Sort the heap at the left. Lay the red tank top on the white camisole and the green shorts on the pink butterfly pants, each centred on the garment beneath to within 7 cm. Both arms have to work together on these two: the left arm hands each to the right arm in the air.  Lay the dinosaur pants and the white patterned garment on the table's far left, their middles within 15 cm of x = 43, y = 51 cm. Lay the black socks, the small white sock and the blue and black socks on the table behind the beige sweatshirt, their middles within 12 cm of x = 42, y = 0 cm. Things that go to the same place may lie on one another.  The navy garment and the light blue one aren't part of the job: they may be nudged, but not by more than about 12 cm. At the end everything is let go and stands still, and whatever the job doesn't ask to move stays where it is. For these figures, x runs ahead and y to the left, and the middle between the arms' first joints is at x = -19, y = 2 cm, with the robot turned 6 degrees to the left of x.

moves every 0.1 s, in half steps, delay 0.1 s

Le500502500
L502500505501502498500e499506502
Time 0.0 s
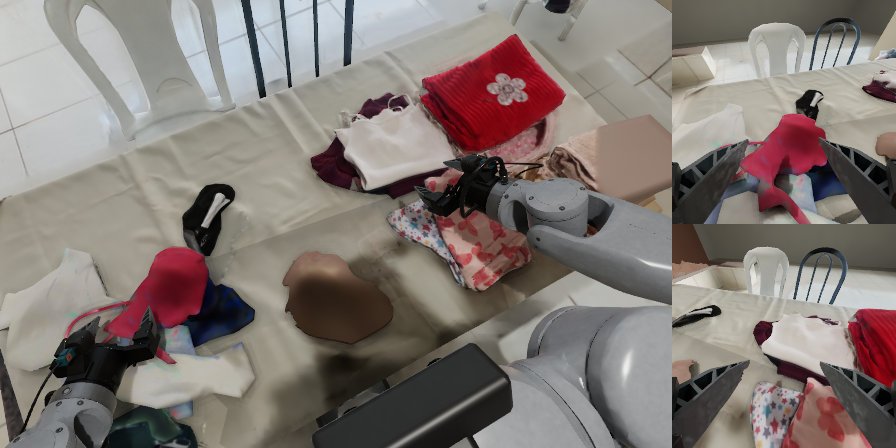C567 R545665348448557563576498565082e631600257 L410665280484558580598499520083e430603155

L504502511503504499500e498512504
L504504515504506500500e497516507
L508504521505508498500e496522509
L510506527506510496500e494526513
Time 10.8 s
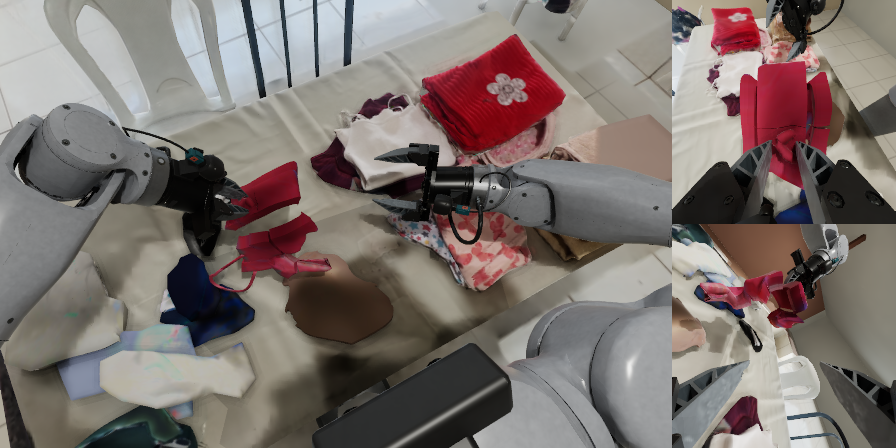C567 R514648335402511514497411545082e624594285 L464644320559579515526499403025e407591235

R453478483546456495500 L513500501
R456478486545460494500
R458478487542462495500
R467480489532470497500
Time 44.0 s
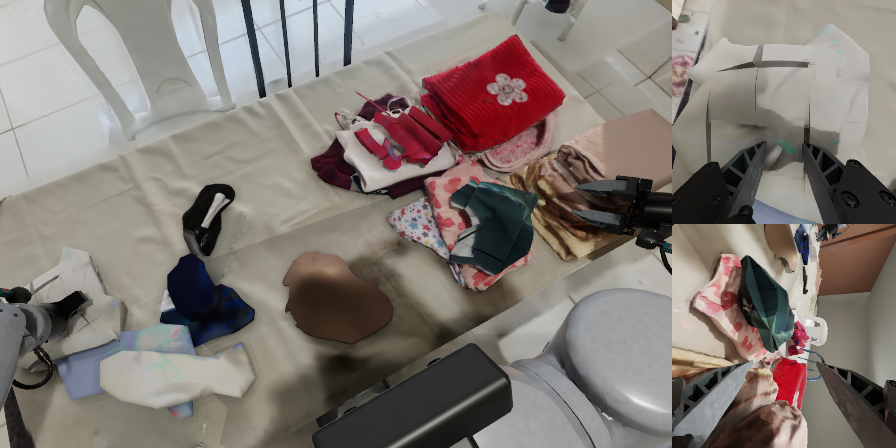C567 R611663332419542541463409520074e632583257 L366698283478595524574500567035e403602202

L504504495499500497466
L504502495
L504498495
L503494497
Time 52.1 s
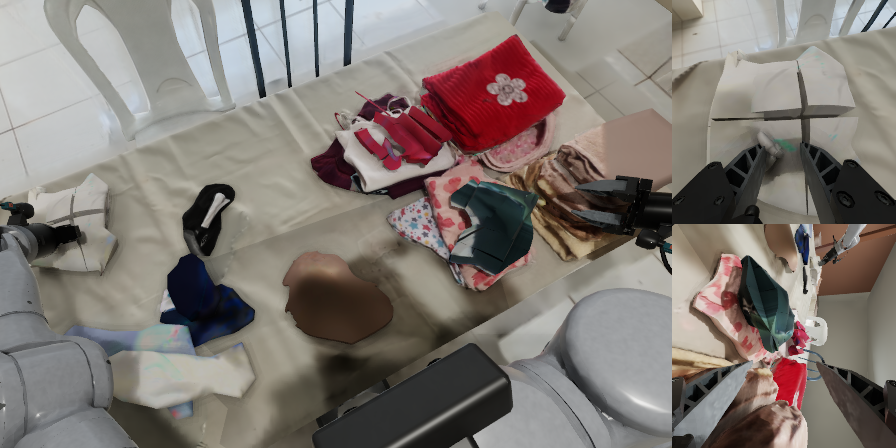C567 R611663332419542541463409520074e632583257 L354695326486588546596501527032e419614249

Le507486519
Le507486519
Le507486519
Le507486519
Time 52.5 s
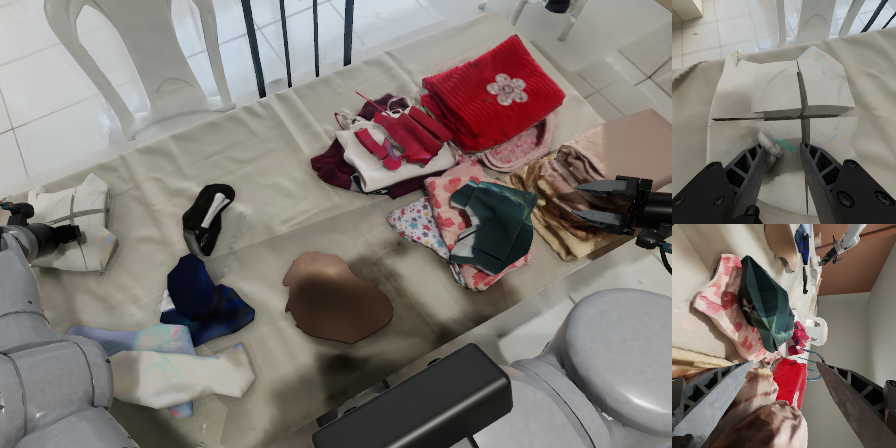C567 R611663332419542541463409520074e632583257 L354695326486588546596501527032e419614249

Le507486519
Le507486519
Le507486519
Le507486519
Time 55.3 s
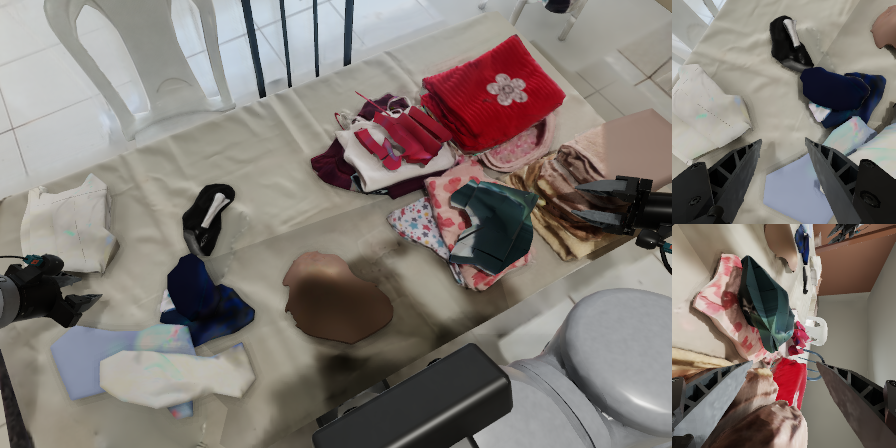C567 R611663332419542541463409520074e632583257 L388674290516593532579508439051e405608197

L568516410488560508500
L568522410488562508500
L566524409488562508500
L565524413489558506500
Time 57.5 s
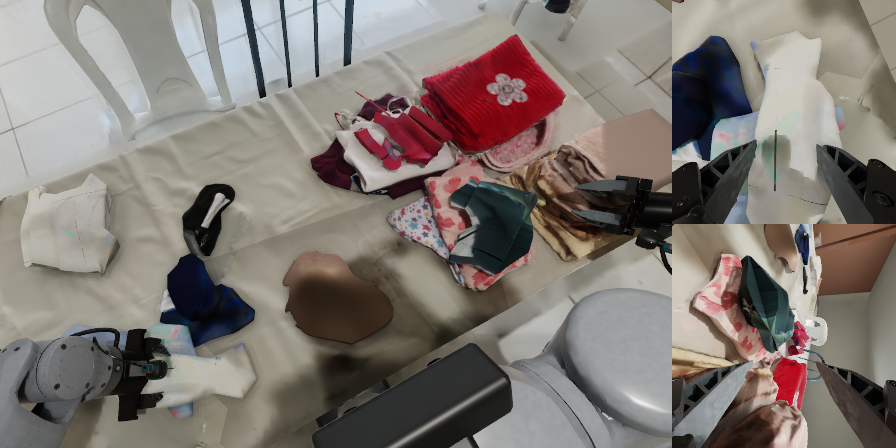C567 R611663332419542541463409520074e632583257 L418696257521598503509501400060e407600185

L500506496
L500506496
L500506496
L502506496
L502506496
L500506496
L500506496
L500506496
L500506496
L500504496498500499460
L502502496498500499460
L500502496498498499460
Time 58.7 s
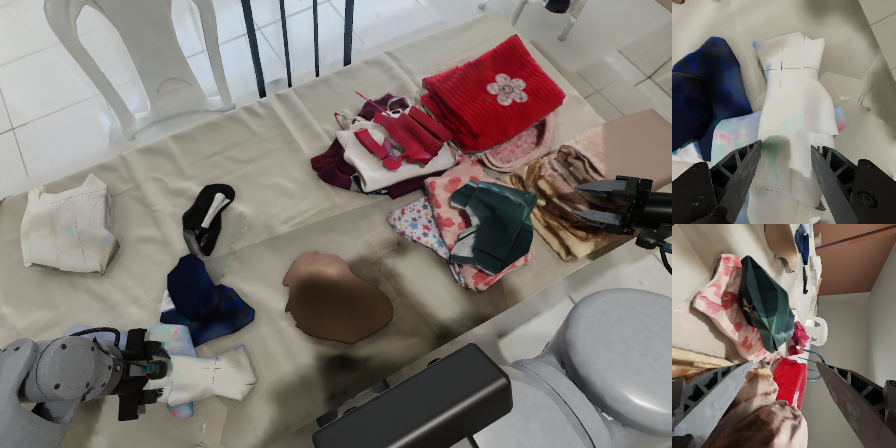C567 R611663332419542541463409520074e632583257 L418696257521598503509501400040e407600185

L500502496498498499470
L500502496500500500474
L499502497500500500475
L499502497498500499475
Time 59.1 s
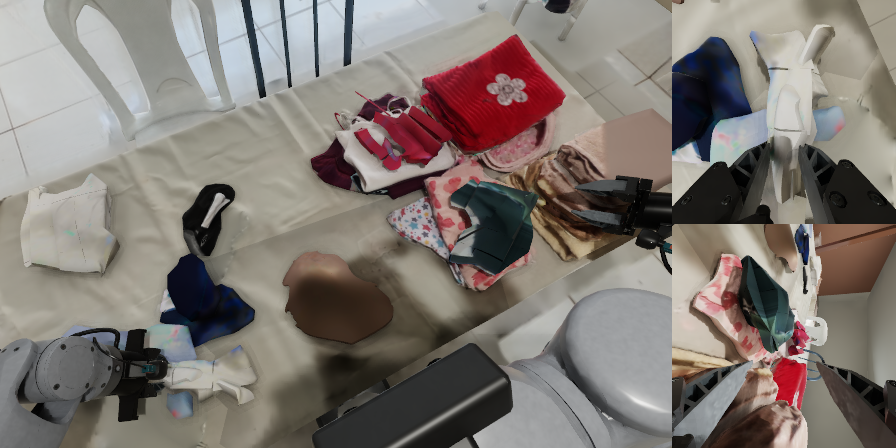C567 R611663332419542541463409520074e632583257 L418696257521598503509501400026e407600185

hold
L499496497
L501492498
L500474500
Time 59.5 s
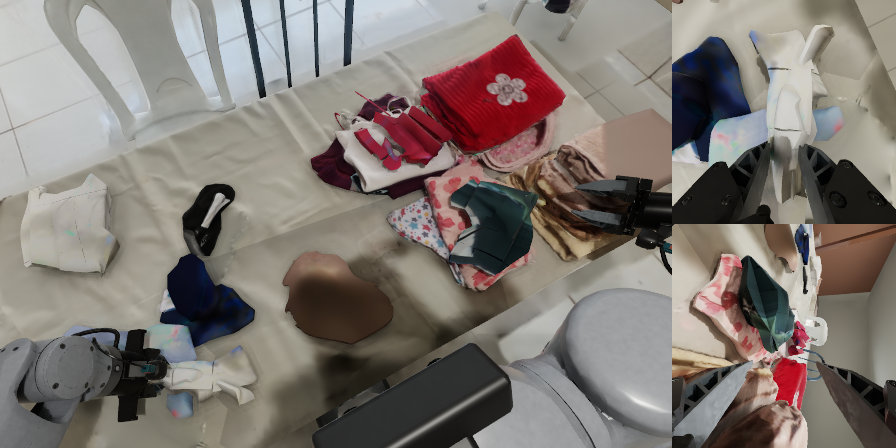C567 R611663332419542541463409520074e632583257 L418695256522598502509500400026e407600185

L499456502
L495450506
L495454506
L497472505
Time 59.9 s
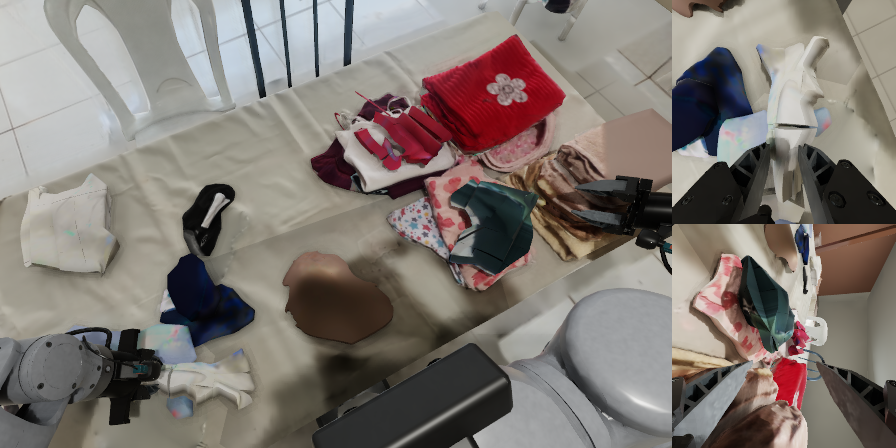C567 R611663332419542541463409520074e632583257 L419689255522598501509499400026e407597184

L497488505
L498494504
L500496504
L500496504
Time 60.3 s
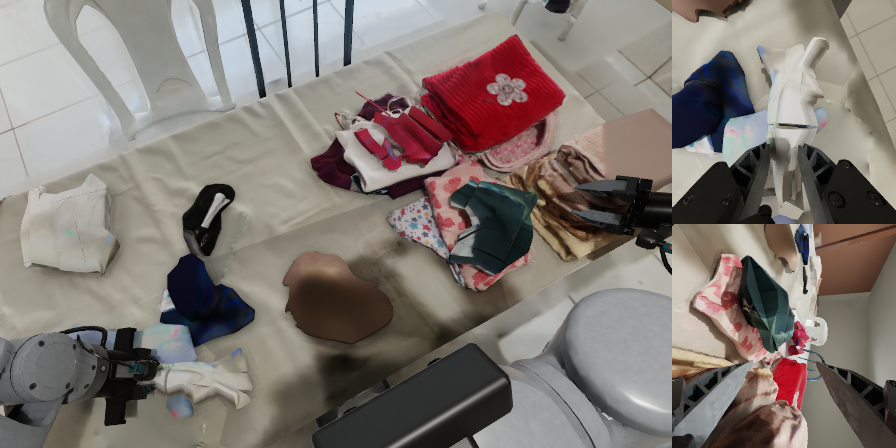C567 R611663332419542541463409520074e632583257 L419686256522598501509499400026e407596183

L500496504
L498496504
L499498502
hold
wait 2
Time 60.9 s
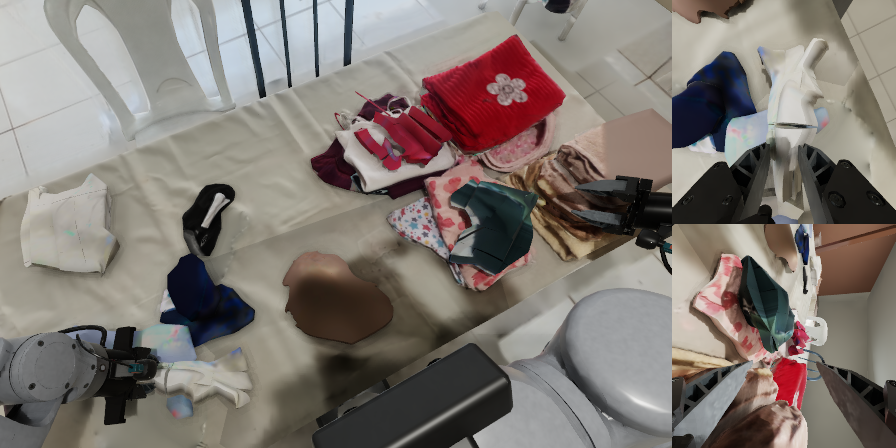C567 R611663332419542541463409520074e632583257 L418686256522598502509500400026e407595183

hold
hold
hold
hold
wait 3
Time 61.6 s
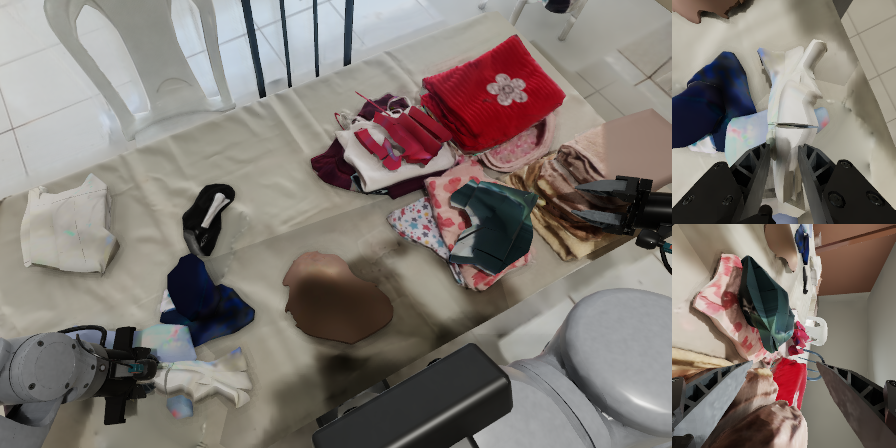C567 R611663332419542541463409520074e632583257 L418686256522598502509500400025e407595183

hold
hold
hold
hold
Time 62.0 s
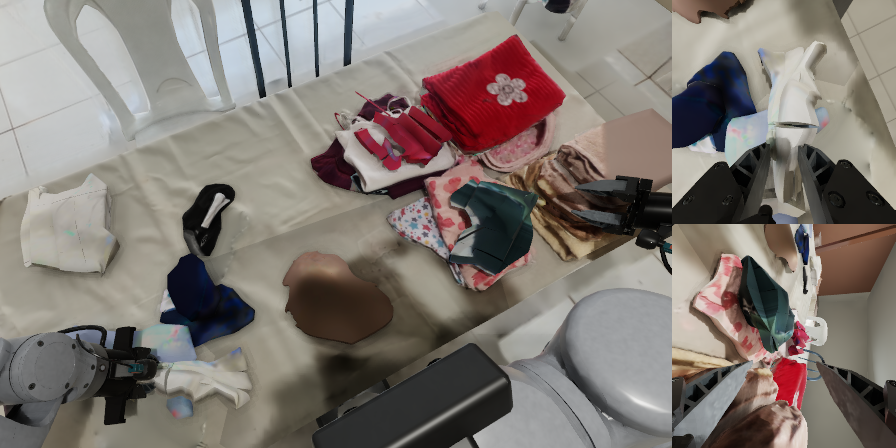C567 R611663332419542541463409520074e632583257 L418686256522598502509500400025e407595183

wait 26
L497474503502498501490
L496448505502496501490
L471418524505476498490
L453400544509460495490
L428394559511448494490
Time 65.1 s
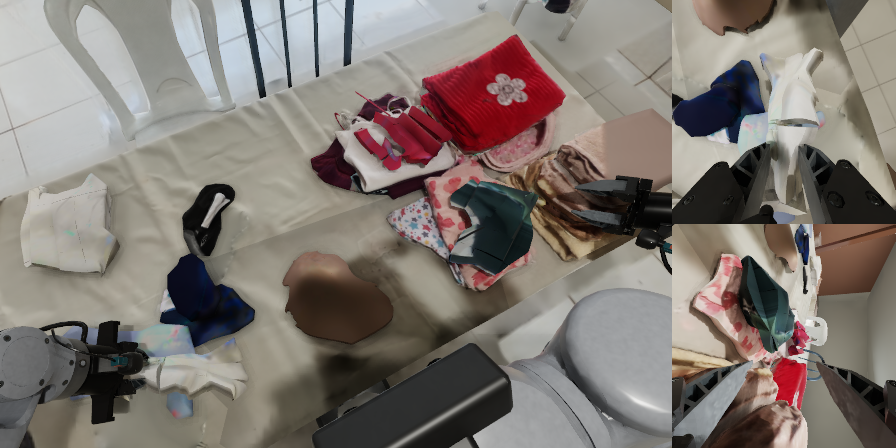C567 R611663332419542541463409520074e632583257 L415672260524597508524502403025e408592181

L425396567514442493490
L416414580514438493490
L416430591515438492490
L415458602516438490490
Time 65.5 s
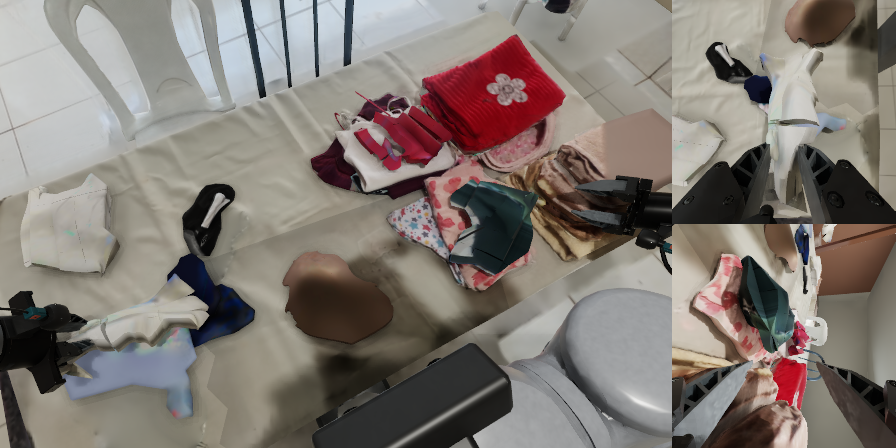C567 R611663332419542541463409520074e632583257 L399654275522594526563507423025e407594185

L413476607516440490490
L415490613516442490490
L415494613516442490490
L416496611514442489490e495530588
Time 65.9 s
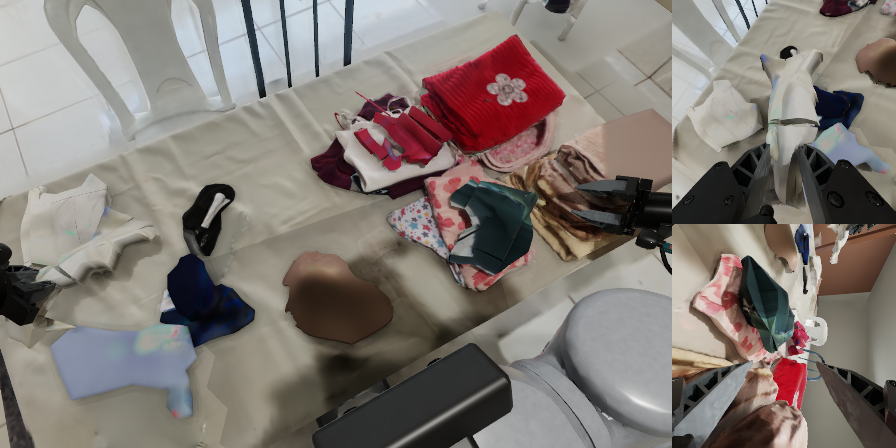C567 R611663332419542541463409520074e632583257 L383652293513590541588509453025e404603197

L416498611514442489490e498522594
L416500611514444489490
L418502610514444489490
L431524596511452490490
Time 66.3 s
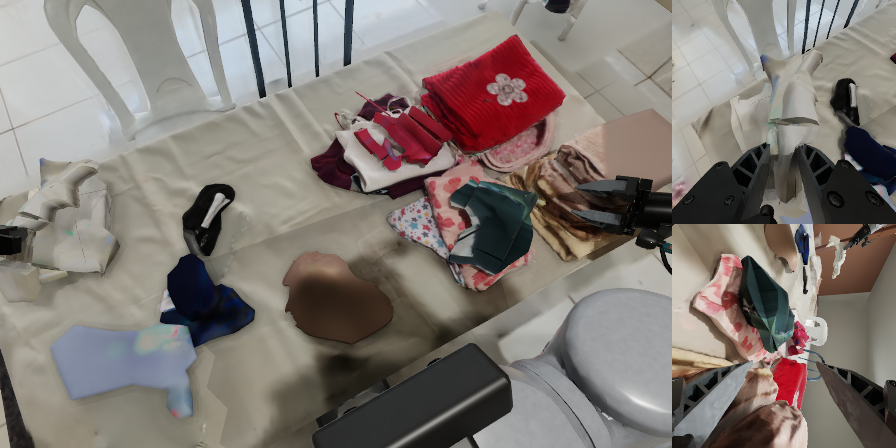C567 R611663332419542541463409520074e632583257 L364652315499585553600505494025e405609215

L446546583510462492490
L471572553506476492490
L493580530503490493490
L499586511
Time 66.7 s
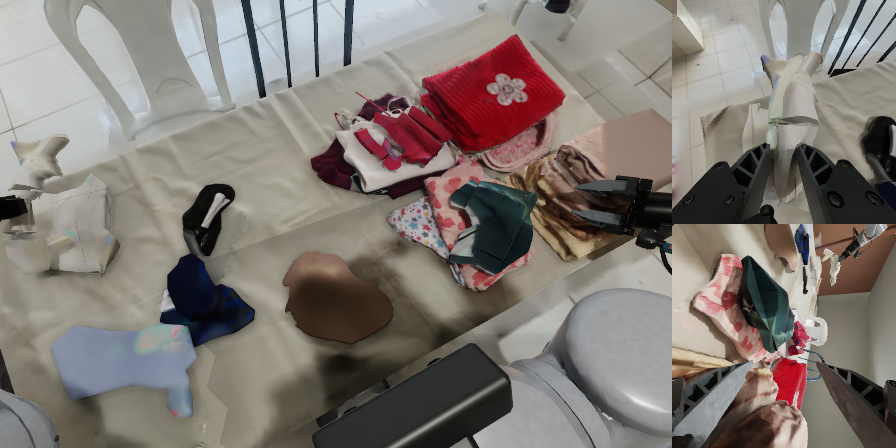C567 R611663332419542541463409520074e632583257 L354661328490582557599501517025e409613232

L502586505
L504574502
L504562500
L504534502
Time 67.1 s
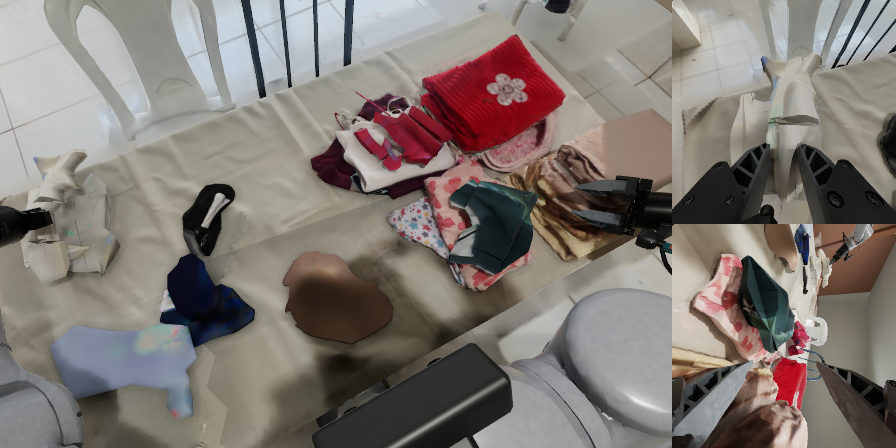C567 R611663332419542541463409520074e632583257 L353676329490582557598500518025e412616237

L504514502
hold
hold
hold
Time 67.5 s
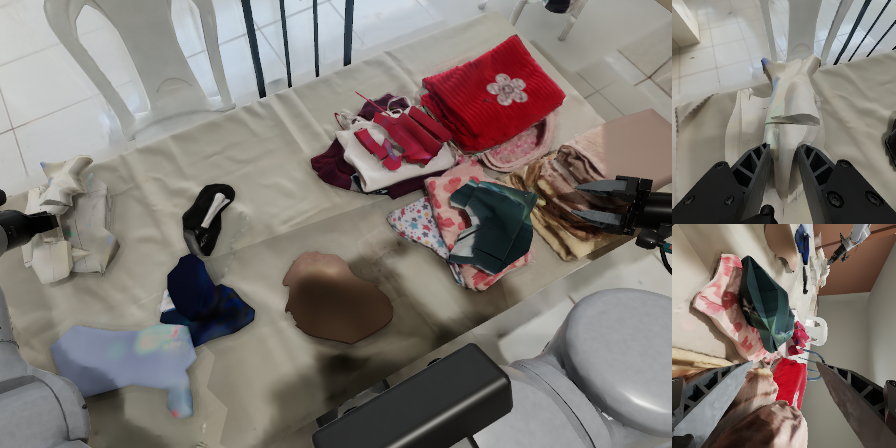C567 R611663332419542541463409520074e632583257 L354679329490582557598499518024e413617238

hold
hold
hold
hold
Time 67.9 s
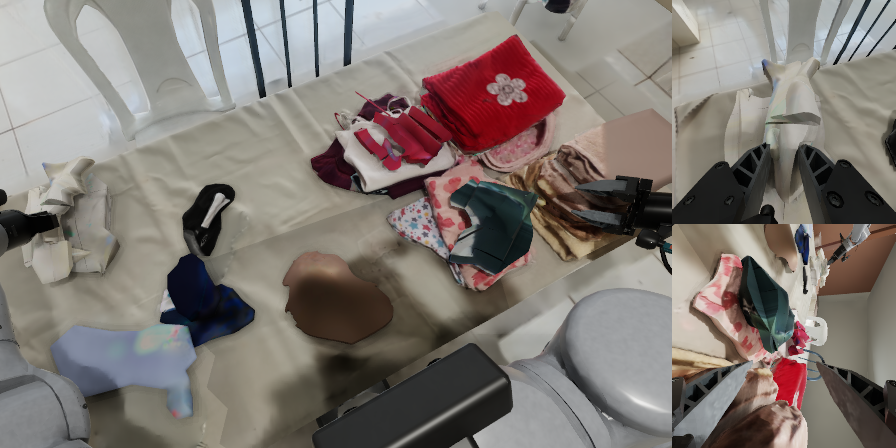C567 R611663332419542541463409520074e632583257 L354679330490582557598499518024e413617238

hold
hold
hold
hold
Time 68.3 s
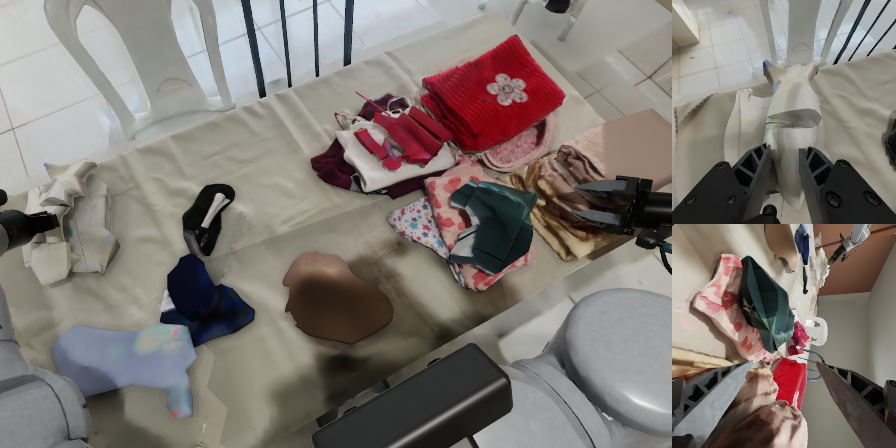C567 R611663332419542541463409520074e632583257 L354679330490582556598499518023e413617238

L500500500500500500528
L500500500500500500528
L500500500500500500523
L501502498500500500505
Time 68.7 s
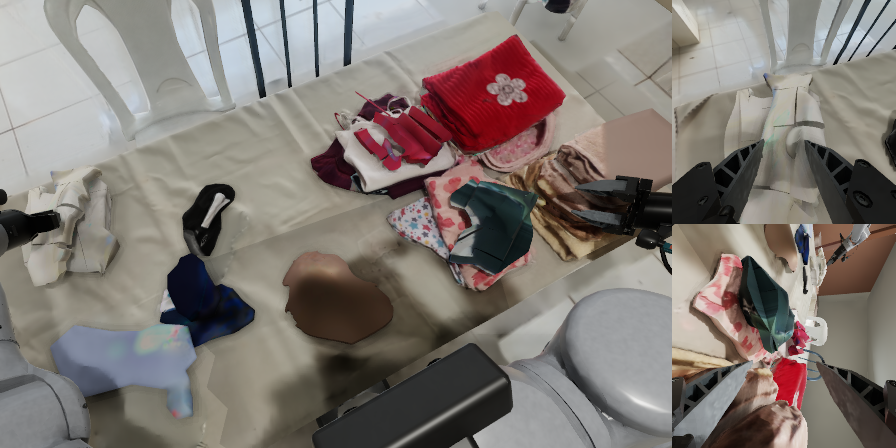C567 R611663332419542541463409520074e632583257 L354679330490582557598499518047e413617238

hold
hold
hold
L500480487
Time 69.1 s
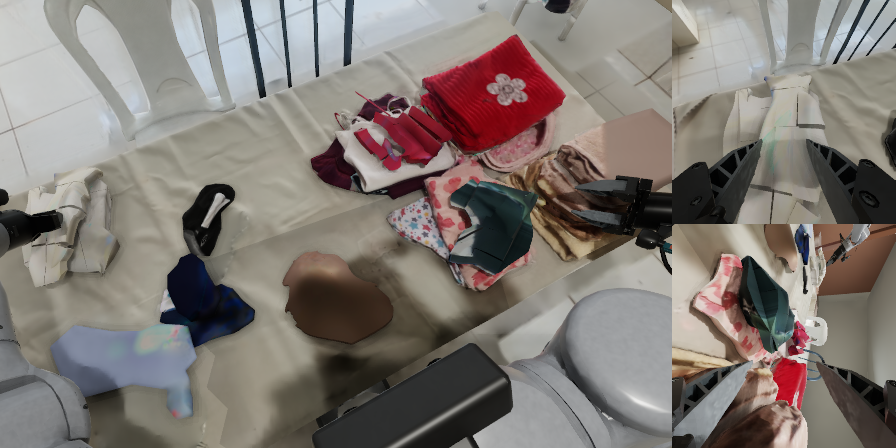C567 R611663332419542541463409520074e632583257 L354679330490582557598499518050e413617236

L505462474
L534446469499506502500
L564442470498514504500
L597462496498526504500
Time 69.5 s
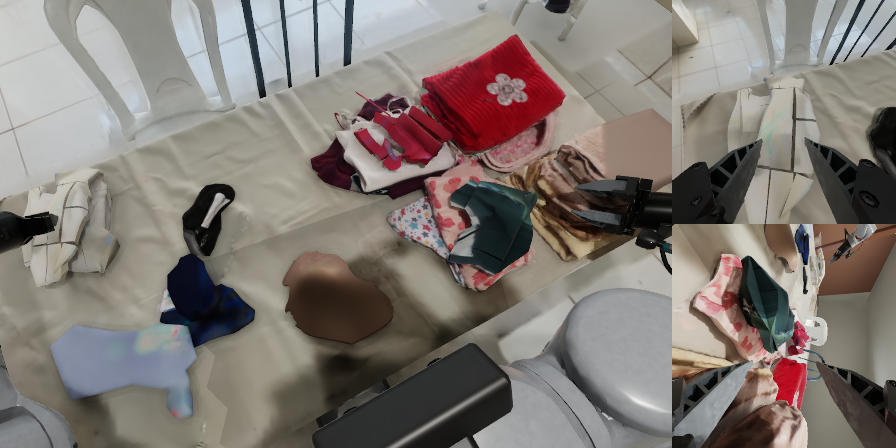C567 R611663332419542541463409520074e632583257 L361670325492582556599499514050e411619228

L616490516497530501500
L629504527496532500500
L630506529496532500500
L629514531496532500500
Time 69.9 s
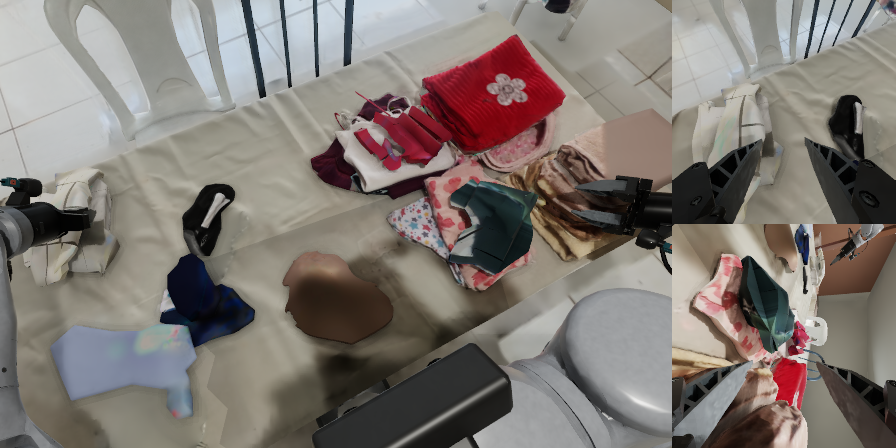C567 R611663332419542541463409520074e632583257 L381668328502583555600500496050e410622222

L630522529496532500500e504502515
L624538527495532502500e506504520
L616550525495534502500
L607560525496532500500
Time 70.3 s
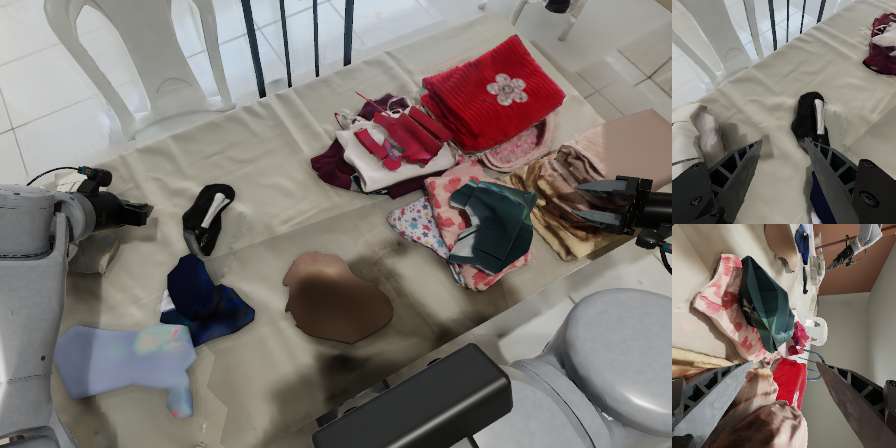C567 R611663332419542541463409520074e632583257 L405673334513585551597500474050e412623225

L597564523496528500500
L570552515496520500500
L552536511498514499500
L523516506500508500500
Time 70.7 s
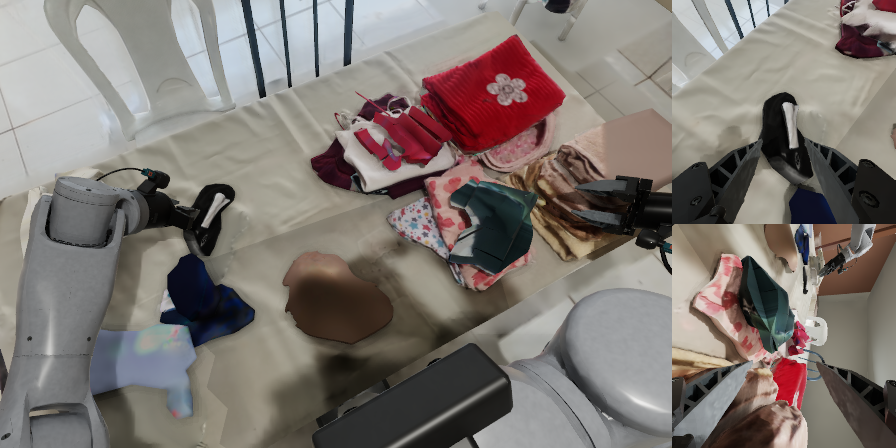C567 R611663332419542541463409520074e632583257 L422684337522586546591499458050e415626231

L511508501
hold
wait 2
L509522513499496502500
L517542525499492502500
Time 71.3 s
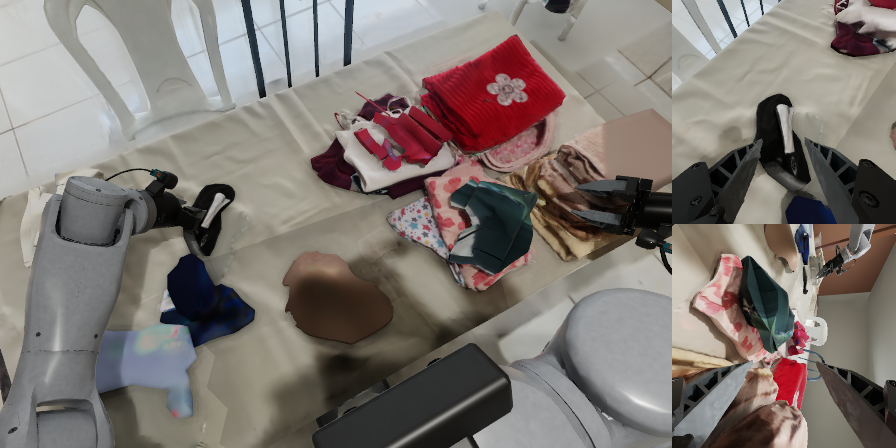C567 R611663332419542541463409520074e632583257 L424686338522586546590500457050e417627233

L526562530499492497500
L522570532499492497500
L516562523
L514546513
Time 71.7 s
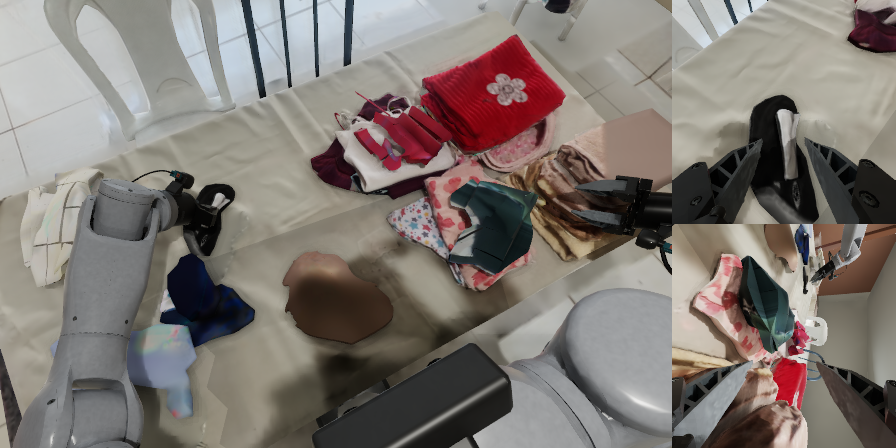C567 R611663332419542541463409520074e632583257 L428697344519586546592500461050e422631238

L505526504
L502510501
hold
hold
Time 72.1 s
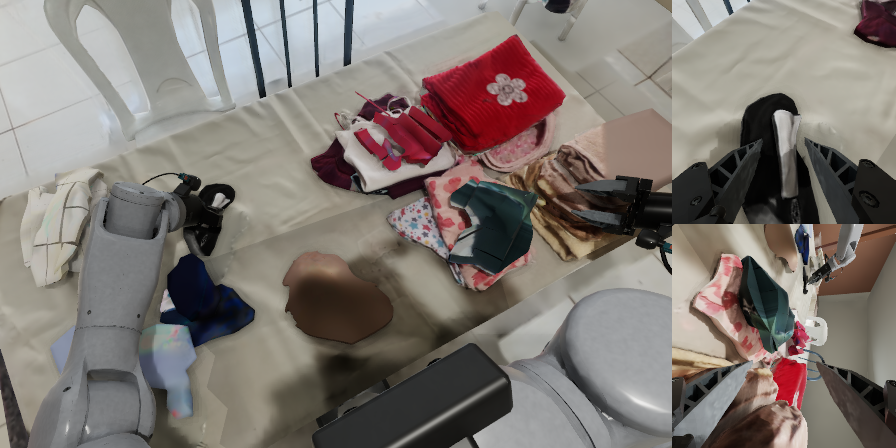C567 R611663332419542541463409520074e632583257 L428701345520586546592500462050e425633240

hold
L500500500500500500460
L500498500500500500460
L503498499500500500464
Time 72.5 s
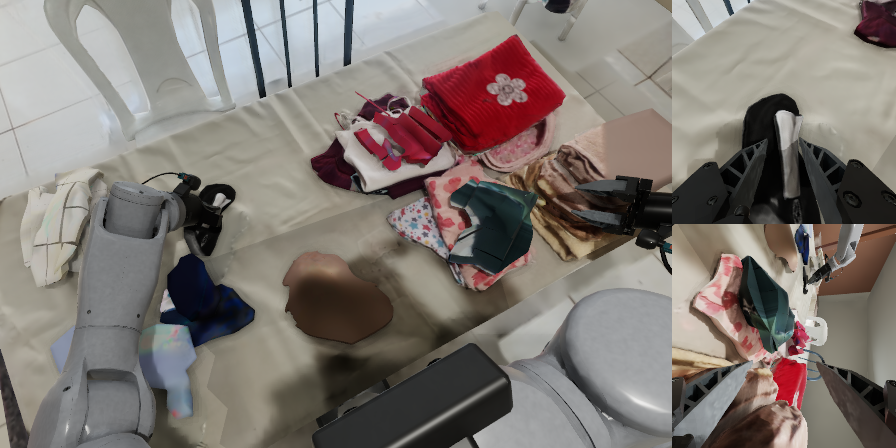C567 R611663332419542541463409520074e632583257 L428701346519586546592500462030e425633240

L501498498500500500479
L501498498500500500479
L498498499500500500479
L498496499
